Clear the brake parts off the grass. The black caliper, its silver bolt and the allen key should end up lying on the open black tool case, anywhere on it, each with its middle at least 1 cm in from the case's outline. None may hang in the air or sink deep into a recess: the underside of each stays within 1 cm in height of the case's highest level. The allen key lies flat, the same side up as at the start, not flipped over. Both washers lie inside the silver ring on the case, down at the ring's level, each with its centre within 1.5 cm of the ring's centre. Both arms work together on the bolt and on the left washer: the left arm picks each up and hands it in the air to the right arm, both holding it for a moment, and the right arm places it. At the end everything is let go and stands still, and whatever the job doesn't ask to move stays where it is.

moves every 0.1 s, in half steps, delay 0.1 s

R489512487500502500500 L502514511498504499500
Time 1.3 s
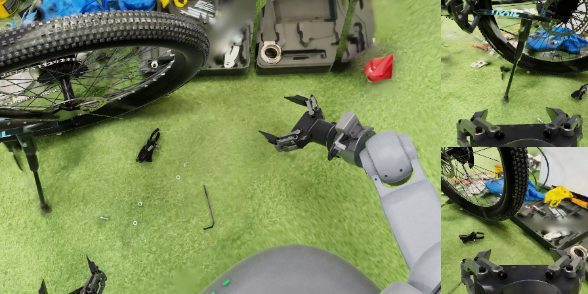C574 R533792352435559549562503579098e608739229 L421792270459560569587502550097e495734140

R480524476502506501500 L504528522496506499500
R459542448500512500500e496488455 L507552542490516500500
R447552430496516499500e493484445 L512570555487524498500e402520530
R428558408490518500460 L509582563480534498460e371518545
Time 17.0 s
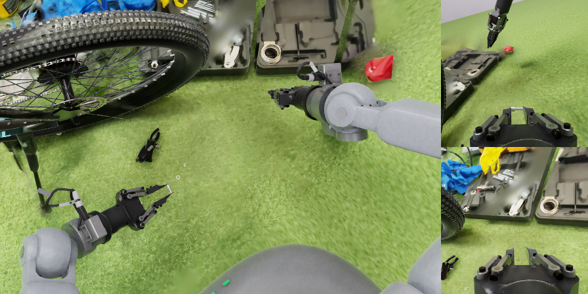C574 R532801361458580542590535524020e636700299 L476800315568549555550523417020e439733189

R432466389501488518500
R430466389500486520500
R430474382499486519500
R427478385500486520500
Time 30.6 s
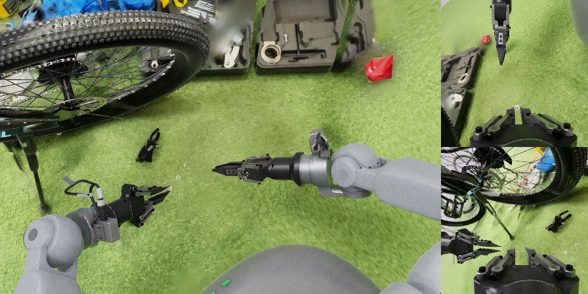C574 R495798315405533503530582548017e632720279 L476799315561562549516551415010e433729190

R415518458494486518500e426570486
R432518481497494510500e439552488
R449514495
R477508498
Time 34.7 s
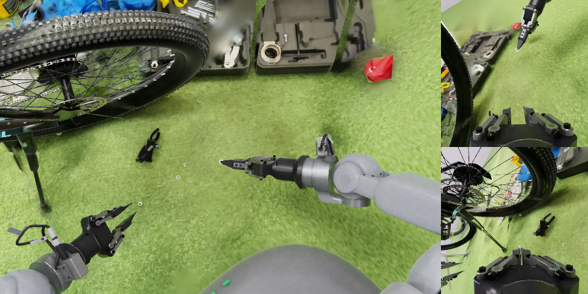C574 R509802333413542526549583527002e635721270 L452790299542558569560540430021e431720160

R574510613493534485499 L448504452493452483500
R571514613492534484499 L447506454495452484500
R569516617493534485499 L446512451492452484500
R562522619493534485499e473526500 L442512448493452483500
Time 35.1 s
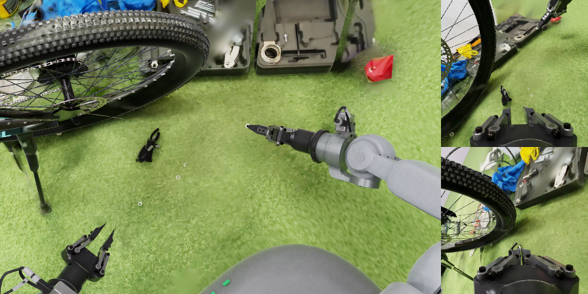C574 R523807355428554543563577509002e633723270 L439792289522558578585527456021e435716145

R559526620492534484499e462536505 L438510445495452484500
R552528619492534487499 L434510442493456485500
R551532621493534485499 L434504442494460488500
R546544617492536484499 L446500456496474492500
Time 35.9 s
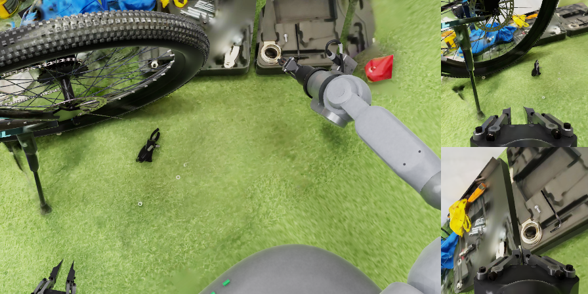C574 R538822401467572562573561469002e608734284 L422794274501561579598516487021e441711133

R488580558490526490499
R486568529494514495499
R493558510
R502544501
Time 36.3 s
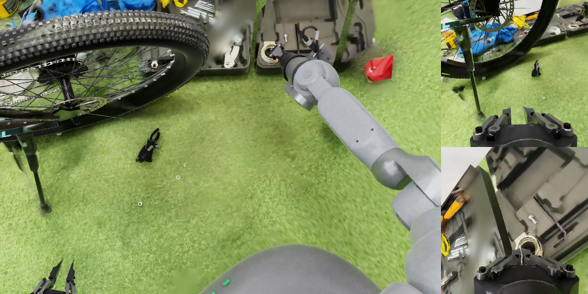C574 R535835410477575562572556459002e591737292 L422794274501561579598516487021e441711133

R499528502
R499512502
R503504500
hold
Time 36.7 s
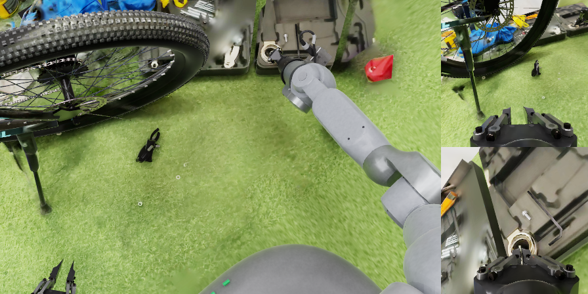C574 R535838410477575561572556458002e588737294 L422794274501561579598515487021e441711133

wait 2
R502500501500500500514
R502500501500500500509
R502500501500500500506
hold
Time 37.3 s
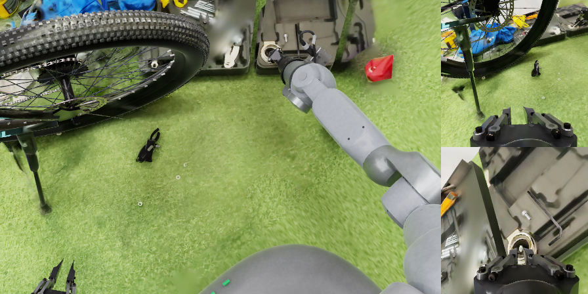C574 R535838410477575562572556458010e588737294 L422794274501561579598515487021e441711133

hold
hold
R502480494
R503460490
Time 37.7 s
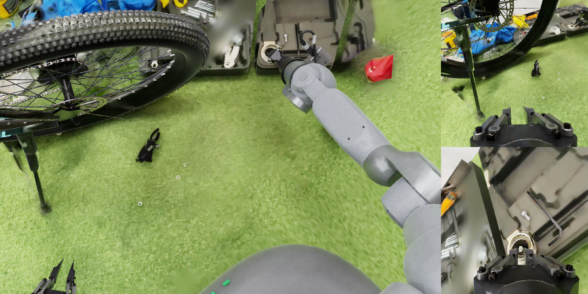C574 R535836408478576561572555458010e591737292 L422794274501561579598516487021e441711133

R494434478500498500500
R484418468500496500500
R454416444500494500500
R434420425498492499500
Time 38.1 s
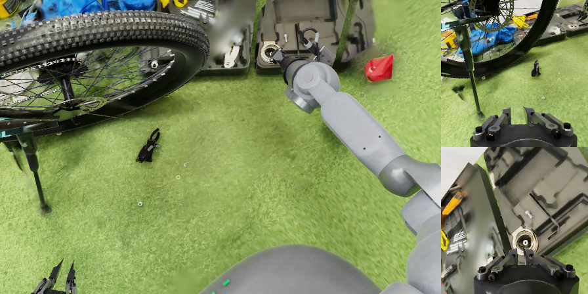C574 R534824401479577560574553458010e597738286 L422794274501561579598516487021e441711133

R411438411497490500540
R402452407497492500540e479526450
R397470403496492499539e463530449
R393478402495492504520
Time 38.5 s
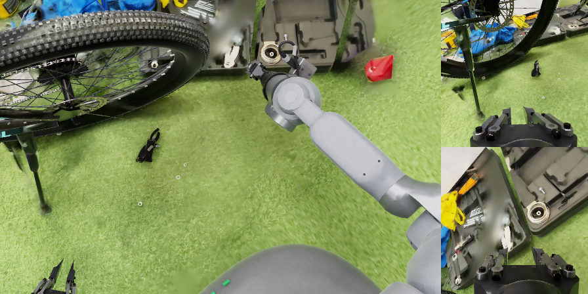C574 R518815383477579556577550460051e597742278 L422794274501561579598516487021e441711133

R395486406494492501509
R396496405496492499500
R389500407496492499500
R391506406493492500500
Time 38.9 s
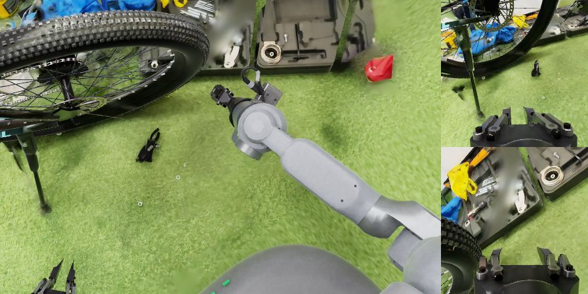C574 R496814363476582552580547463059e586746271 L422794274501561579598516487021e441711133

R390514410494494501500
R390522413496494499500
R389538414494492498500e438502507
R392544421494492498500e437498519
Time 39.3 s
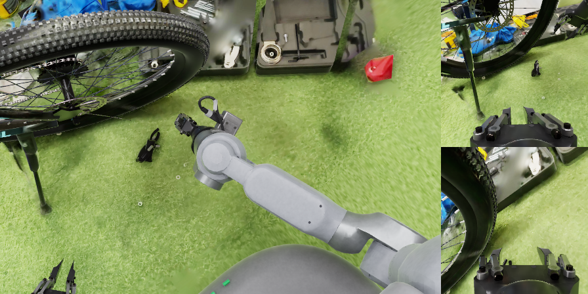C574 R477818349474583549581546464059e575747270 L422794274501561579598516487021e441711133

R407560440494492495500
R415570450492492497500
R444560474497496498500
R469548488497498498500e471488533
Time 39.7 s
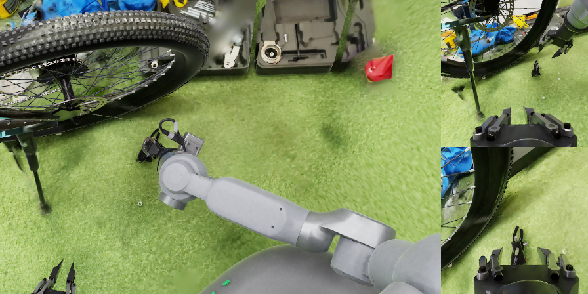C574 R462829340473585545583544467059e564746273 L422794274501561579598516487021e441711133

R488526496e493490534
R501506506
R503504500
hold
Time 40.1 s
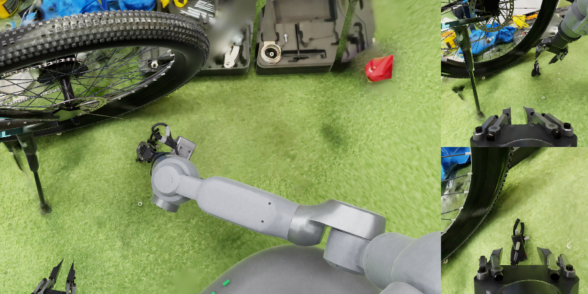C574 R460832340474586544584543467059e561745276 L422794274501561579598516487021e441711133

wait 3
R495512506
R492524514
R489542519
R485552521e464482533
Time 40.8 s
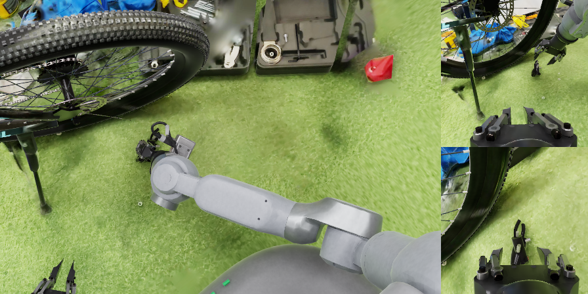C574 R458836343473585545584544467059e558744278 L422794274501561579598516487021e441711133

R488548513e467480535
R493540510
R496534502
R492526497
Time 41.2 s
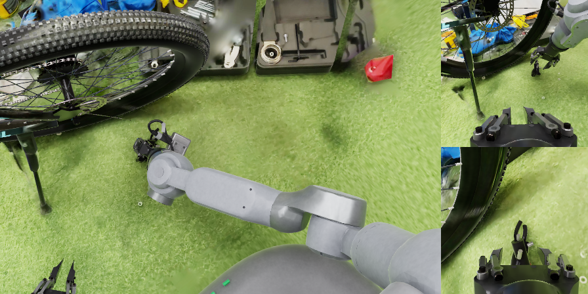C574 R456845346474585545584543467059e552741282 L422794274501561579598516487021e441711133

R494514498500500500460
R498506496500500500460e496494512
R498500496500500500460e502496511
R500498503501498498470
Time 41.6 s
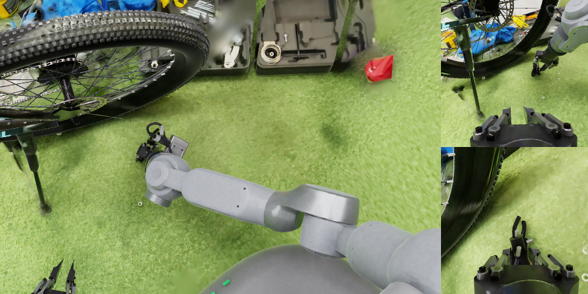C574 R455846345473586544583544466028e550740283 L422794274501561579598516487021e441711133

R502500501500500500473
R500500503500500500473
R500500500500500500473
R500478500
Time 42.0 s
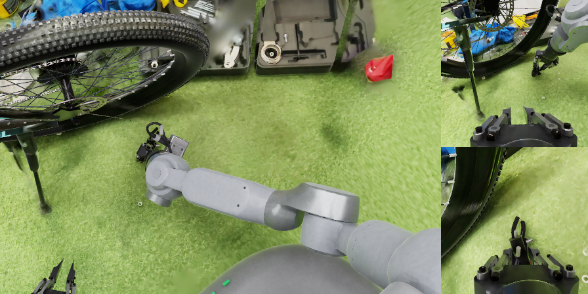C574 R456846345474586544584543466028e552740284 L422794274501561579598516487021e441711133

R500456500
R495444504
R492446504
R496468502e516494522
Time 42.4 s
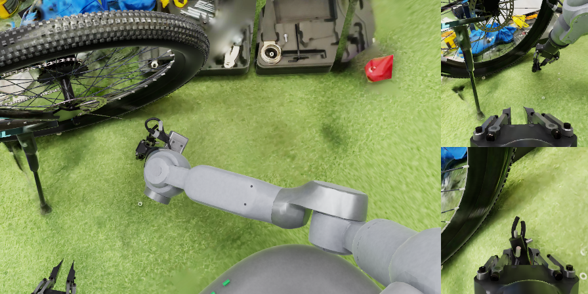C574 R455837345474586544584543466028e555740285 L422794274501561579598516487021e441711133

R496488502e507494517
hold
hold
hold
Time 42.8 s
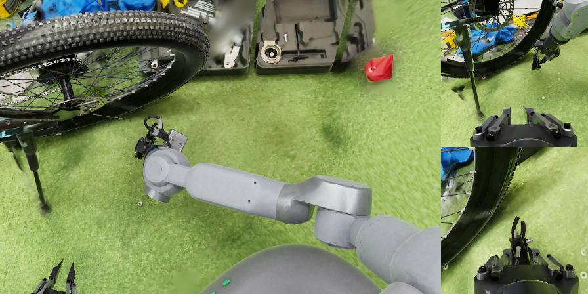C574 R455836345474586544584543466028e558740287 L422794274501561579598516487021e441711133

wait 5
R516486502
R532474504
R564460514500504500490
R586452525500506500490
R604450541502508501490e604492524
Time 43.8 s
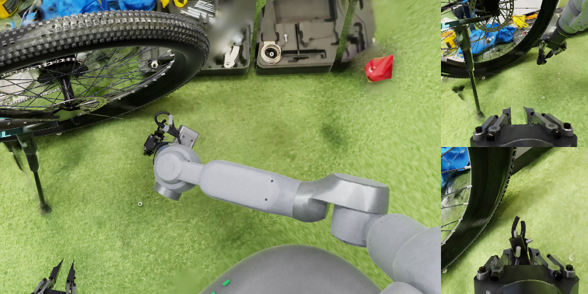C574 R466830347475586545583542465028e569740289 L422794274501561579598516487021e441711133

R612452547502508501490e606488520
R617458553500506500490
R616462555500506500490
R617466560503508500490
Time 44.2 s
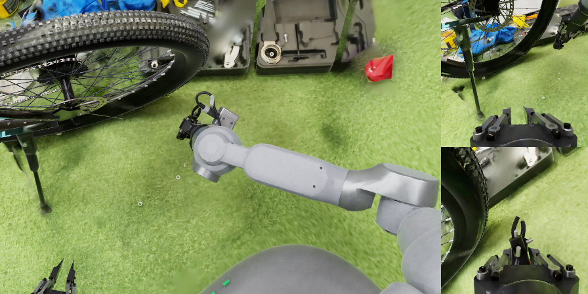C574 R491821358477586546581543460028e590737291 L422794274501561579598516487021e441711133

R617470560501508498490e582480493
R616474562500508500490e576480491
R615474566502508501490
R617478570502508501490
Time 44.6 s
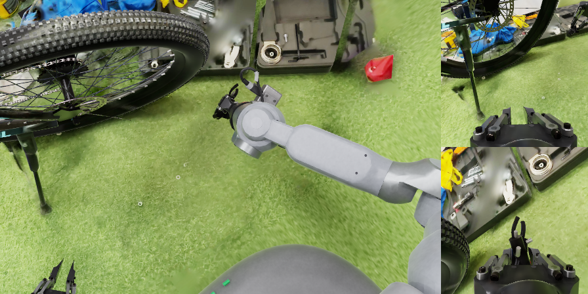C574 R511817368479586547579543457028e604733291 L422794274501561579598516487021e441711133

R617480570500508500490
R618484573501508498490e551474495
R616488575501508498490e542478493
R616494575501510498490
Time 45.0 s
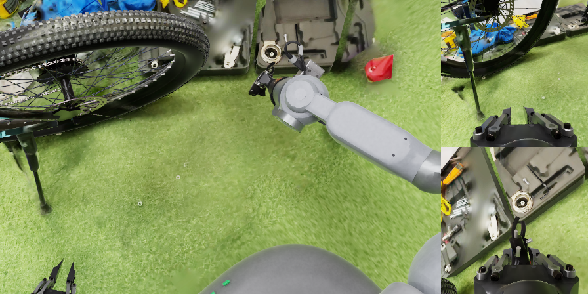C574 R532814381481586548577543453028e615727292 L422794274501561579598516487021e441711133

R617494577501510498490
R614502578501510498490
R613506582501510498490
R607514585498510499490
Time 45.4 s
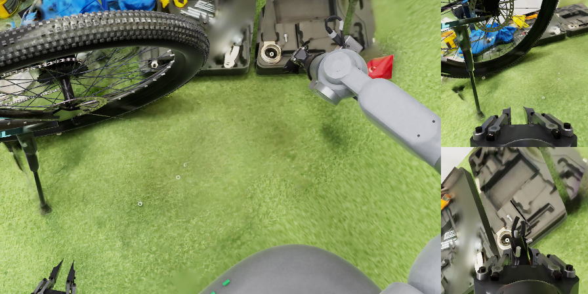C574 R556815399484585549574543449028e618723295 L422794274501561579598516487021e441711133

R603516590498510499490e475500524
R587534595500512500490e448510534
R569552595499514502490
R533566571497510500490
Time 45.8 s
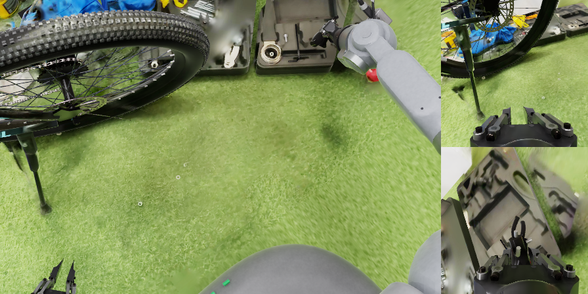C574 R569819418486585551571545446028e610722302 L422794274501561579598516487021e441711133

R511574550497508498490
R493570520496504499490
R493558503
R502542494
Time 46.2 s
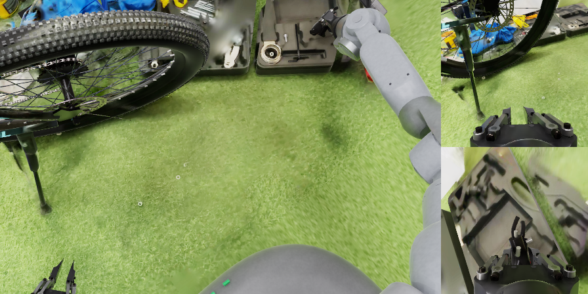C574 R569830426488585551569544443028e596722311 L422794274501561579598516487021e441711133

R499528494
R498516496
R498508496
R500504497
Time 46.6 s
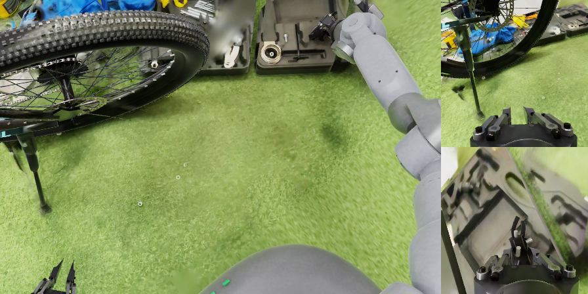C574 R569833425489585551569543442028e591722313 L422794274501561579598516487021e441711133

hold
hold
R497502498
hold
hold
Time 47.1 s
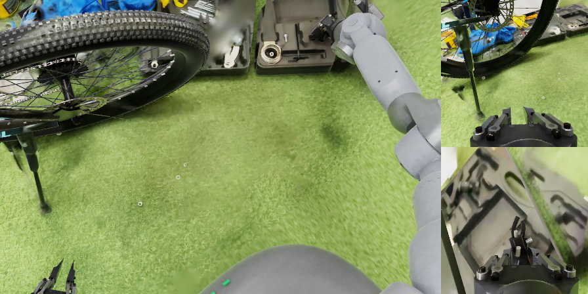C574 R569834425489585551569543442028e591722313 L422794274501561579598516487021e441711133

hold
hold
R500500500500500500526
R500500500500500500526
R500500500500500500523
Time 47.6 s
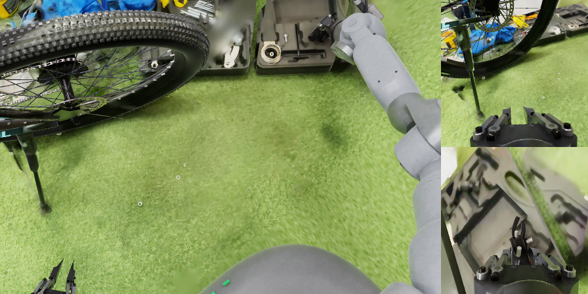C574 R569834425489585551569543442049e591722313 L422794274501561579598516487021e441711133

R500500500500500500507
hold
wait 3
R501482491
R503466482
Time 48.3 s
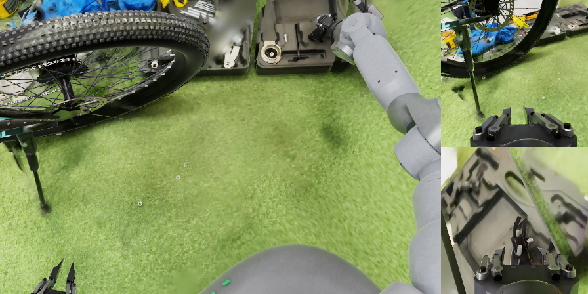C574 R569833424489586550569543442052e594722311 L422794274501561579598516487021e441711133

R506444482
R505432484
R496428475504494498500
R489426465504488495500
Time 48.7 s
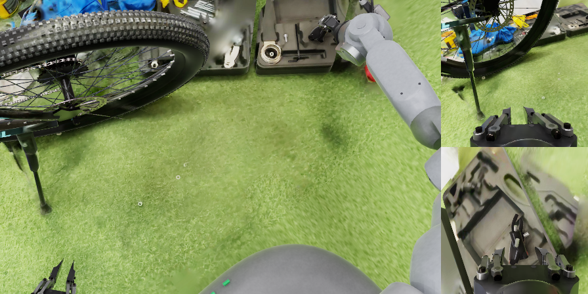C574 R570823418489586550570542443052e607723304 L422794274501561579598516487021e441711133

R462432440503478492500
R442438423504472491500
R419456411504470491469e539506457
R413470409503472490469e519514460
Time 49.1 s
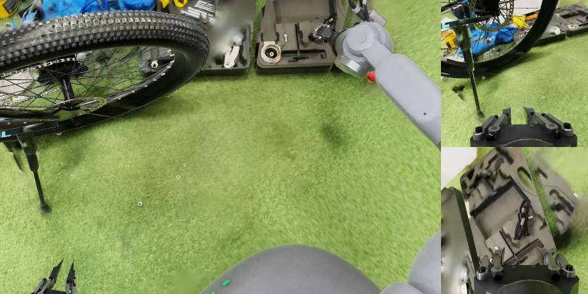C574 R562812403488586549582537457044e619722296 L422794274501561579598516487021e441711133

R402484407500474493478
R402490407501474491494
R405500406501474491500
R401506406501474491500
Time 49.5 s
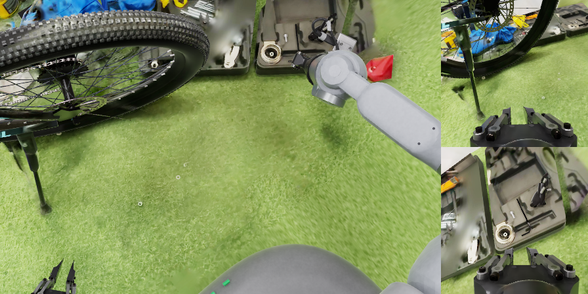C574 R545810385485586548591531473023e620725291 L422794274501561579598516487021e441711133

R405512406501474491500e474532478
R401514406500474493500e466536475
R399518404499476492500
R399520407499476492500
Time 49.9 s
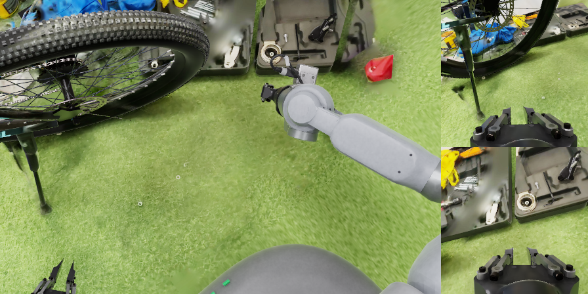C574 R528813368484587547597524489023e614730288 L422794274501561579598516487021e441711133

R398524409500476493500
R401528408500474490500
R399532407500474490500
R401534411500476490500e432538475
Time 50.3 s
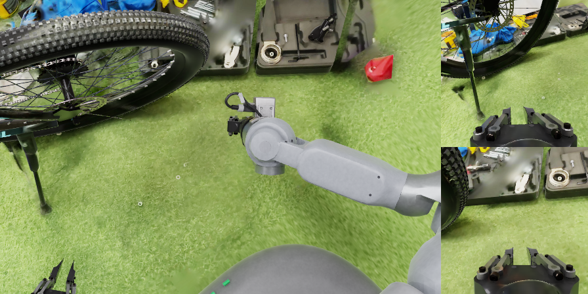C574 R509817351482587545598517507023e604736286 L422794274501561579598516487021e441711133

R406544412498474489500e428536473
R403548412499474492500
R407556420500474490500
R410564420499474487500
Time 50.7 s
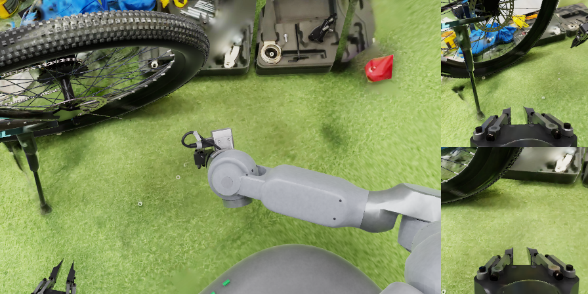C574 R491826336481589542596509525023e590741283 L422794274501561579598516487021e441711133

R423572436499474487500
R436578449500476490500
R468566472500484490500
R486552485500488493500
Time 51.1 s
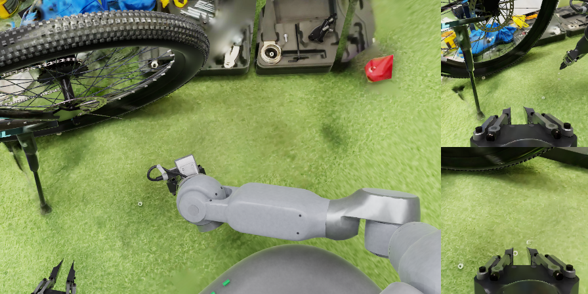C574 R479839326480590539592502540023e577743283 L422794274501561579598516487021e441711133

R497528498500494497500e487494518
R504512498e497494515
R503502502
R504502501
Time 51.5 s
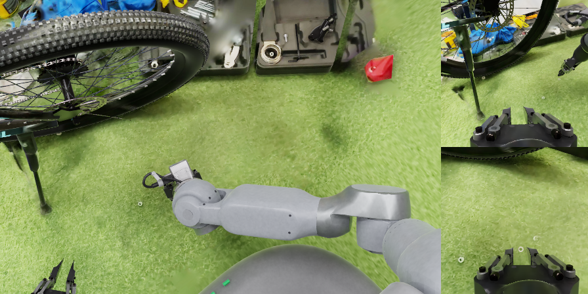C574 R478842326480590539590502543023e575743285 L422794274501561579598516487021e441711133

R504502501
hold
R502514501
R502526501
R500532500
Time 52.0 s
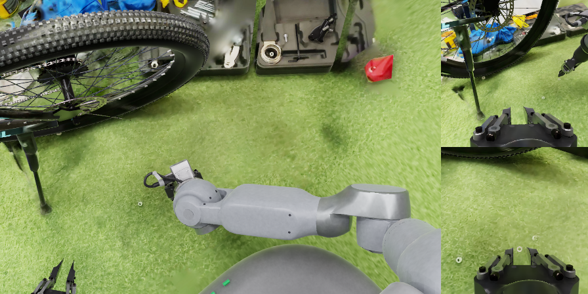C574 R478845327480590539591502542023e574743285 L422794274501561579598516487021e441711133

R500532500
R500524500
R500516500
R497510500e492494514
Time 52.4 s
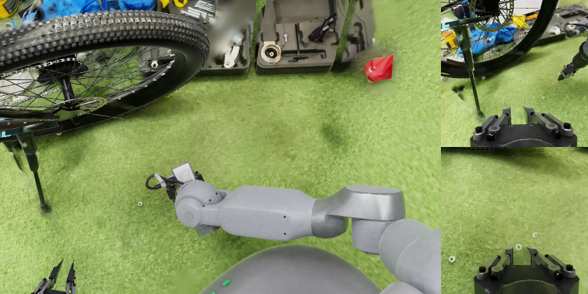C574 R478850327480590539591502542023e572742285 L422794274501561579598516487021e441711133

R496508499e493492517
R500506503
R503508500
R503506500500500500485
